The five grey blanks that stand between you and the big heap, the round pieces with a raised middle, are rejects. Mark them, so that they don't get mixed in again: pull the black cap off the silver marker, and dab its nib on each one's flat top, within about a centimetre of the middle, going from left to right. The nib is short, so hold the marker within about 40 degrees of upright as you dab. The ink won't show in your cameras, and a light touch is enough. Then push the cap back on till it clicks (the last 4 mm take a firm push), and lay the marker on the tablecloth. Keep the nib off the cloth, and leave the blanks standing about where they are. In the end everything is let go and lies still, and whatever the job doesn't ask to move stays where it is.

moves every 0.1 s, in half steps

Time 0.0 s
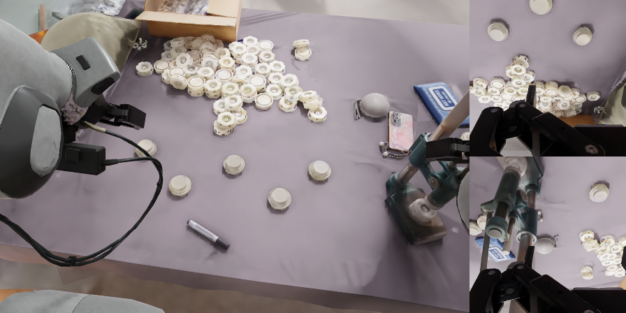C557 R596621326506588547401500514087e559579180 L444622347507588546401500515087e436579197

L502502502500502500500e500498502
L509512505498508504500e497492508
L517526508497516508500e496482516
L528540515495524511500e493472529
L534550517493532513500e491464537
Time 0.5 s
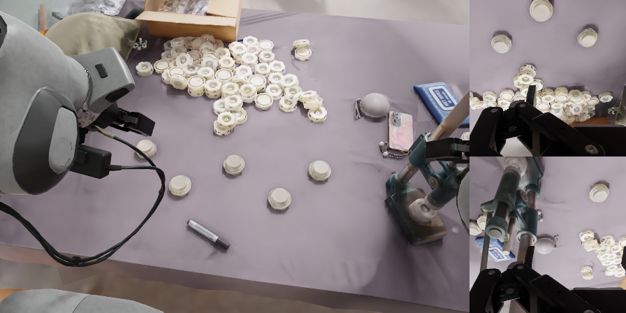C557 R596621326506588547401500514087e559579180 L448628349507590543405494530087e435575201

L542560518493540515500e492460545
L548568516492546519500e493456551
L551578511492550519500e496454559
L555584507490554519500e498454564
L556592501490558519500e501454570
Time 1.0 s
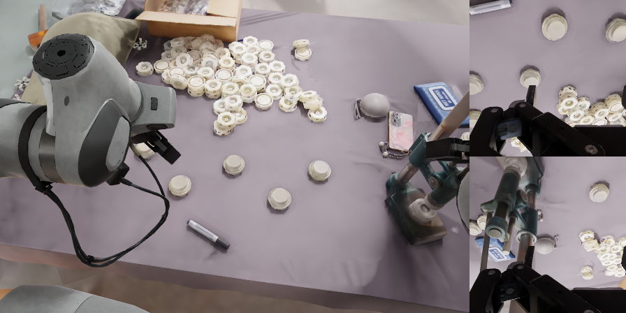C557 R596621326506588547401500514087e559579180 L461648351508595531430483570087e434564215

L558596493490560519500e505456574
L557598485490562517500e507460576
L554598477489564515500e511464577
L549598469489564515500e517468579
L547596463489564515500e521472578
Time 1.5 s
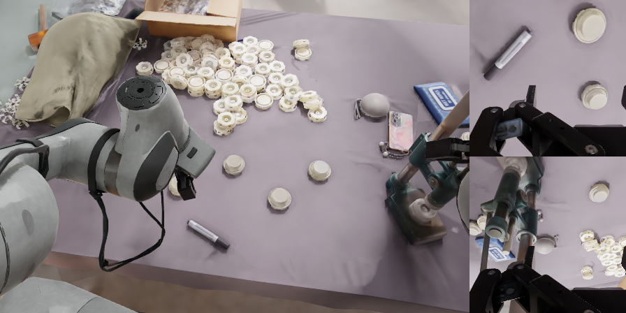C557 R596621326506588547401500514087e559579180 L473671345506598518479484596087e436555233

L542592458489562513500e523478576
L536586456489558509500e525482572
L528578453489554507500e526486566
L524570454491550507500e526492558
L520560456493544507500e525494552
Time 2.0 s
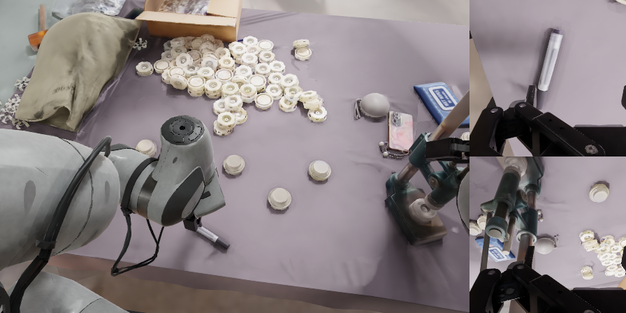C557 R596621326506588547401500514087e559579180 L482694332502600505536495593087e442551251

L514552460492538505500e524496544
L507540469494530503500e521498534
L506528477496520502500e514500525
L505516485498512502500e507500515
L503506494e503500508
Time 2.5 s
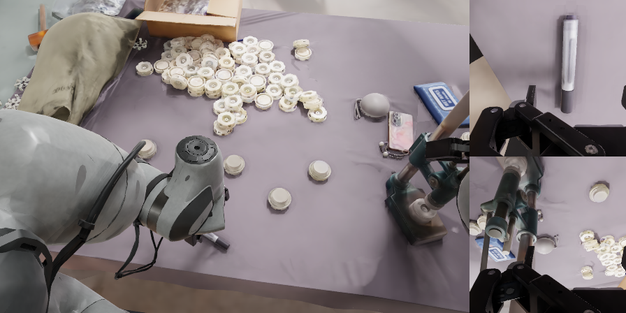C557 R596621326506588547401500514087e559579180 L484701325499600500555500584087e446550258

hold
hold
hold
hold
L509508493500500500460
L517516486500500500460
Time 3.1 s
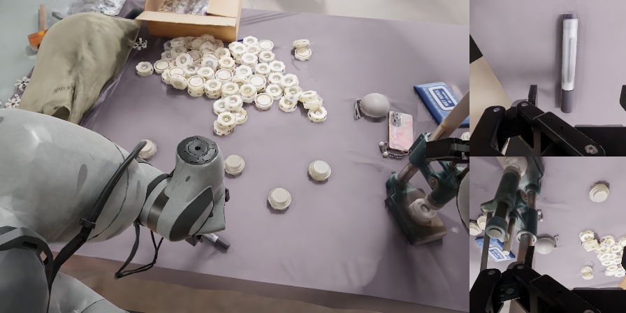C557 R596621326506588547401500514087e559579180 L485702325499600500555500583080e447550259

L528532477500498500460
L530538477500498498464
L523528484500500498474
L515522489500498500483
L511520491500498500491
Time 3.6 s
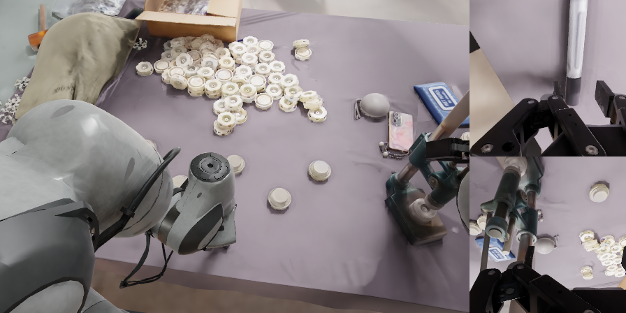C557 R596621326506588547401500514087e559579180 L490709320500600500554500584040e453551267

L513526491
L510524495
L508514497
L506512497
L504514498
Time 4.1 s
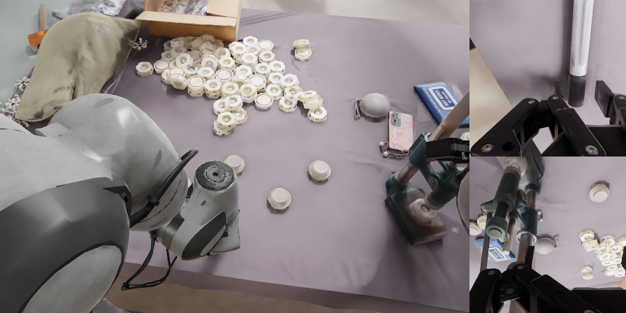C557 R596621326506588547401500514087e559579180 L492713319500600500554500584039e457552272

L504516498
L502516498
L502512500
L500506500
hold
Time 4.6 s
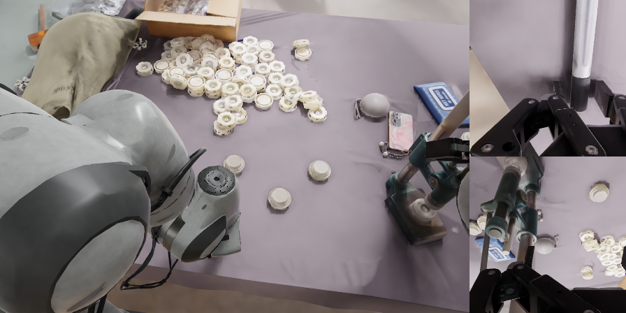C557 R596621326506588547401500514087e559579180 L493716319500600500554500584039e459554276

hold
hold
L500500500500500500460
L500498500500500500460
L500498500500500500463
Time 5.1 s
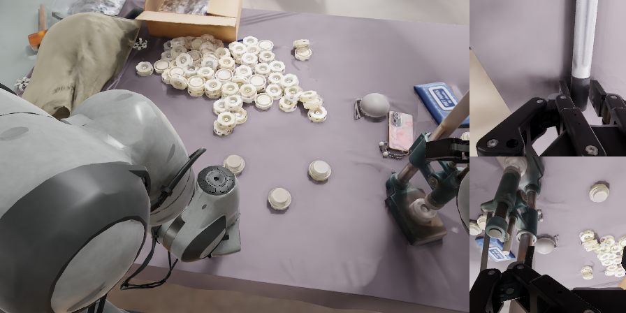C557 R596621326506588547401500514087e559579180 L493716319500600500554500584023e459553276

L500500500500500500473
L500500498500500500481
L500500500500500500482
L500476502500486500482
L498452504500474500490
L493430509500468500490
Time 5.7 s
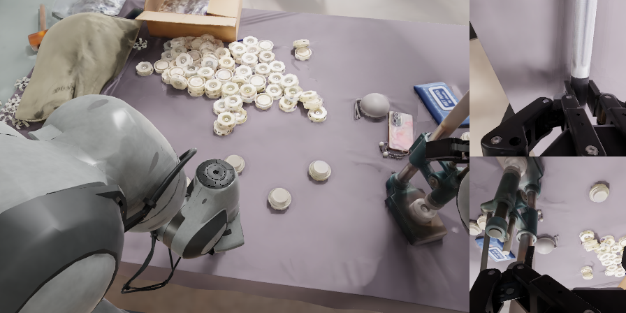C557 R596621326506588547401500514087e559579180 L492710320500600500543499590018e455552269

L487428515500462500490
L481438530498462500490
L479442538498462502490
L488468525498478500490
L497490506
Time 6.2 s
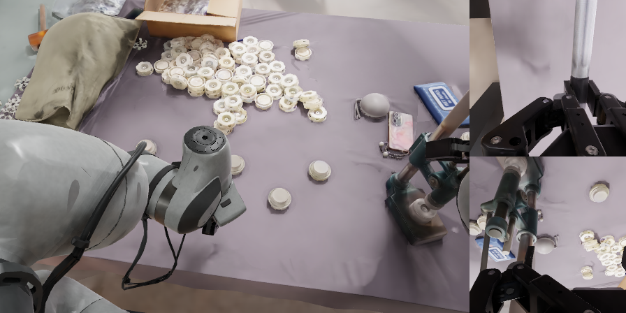C557 R596621326506588547401500514087e559579180 L488697327500600500517500599018e446550254

L502506496
hold
hold
hold
hold
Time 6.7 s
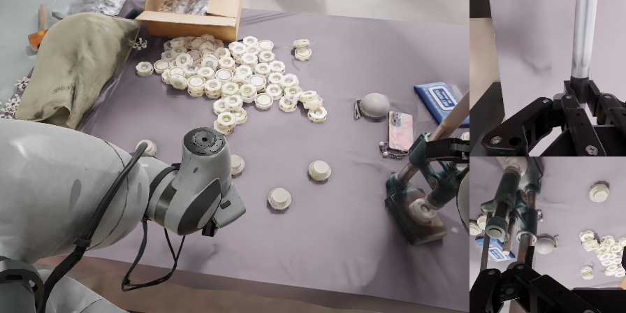C557 R596621326506588547401500514087e559579180 L488697326500600500517500599018e446550255

L500500502500496500490e502500502
L491502507496484500490e505500508
L477504514492470501490e508500517
L466506521486454503490e513500529
L458508526482442504490e514500539
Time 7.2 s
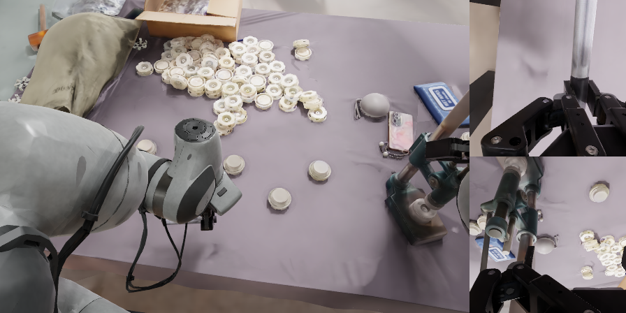C557 R596621326506588547401500514087e559579180 L483698329500600493490507599018e447550259

L452508529476430502490e512502547
L445510529474420502490e509504555
L439508530470414503490e503506558
L436508528468408503490e498508562
L433506530466402501490e490512567
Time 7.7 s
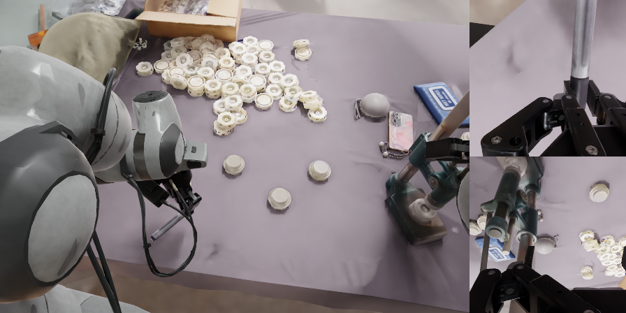C557 R596621326506588547401500514087e559579180 L467701336513595472423528557018e448552274

L430506529462400502490e482516568
L432504528460400500490e474518569
L431502531458400498490e464522568
L429498531457404496490e454524563
L430496529455408492490e449528555
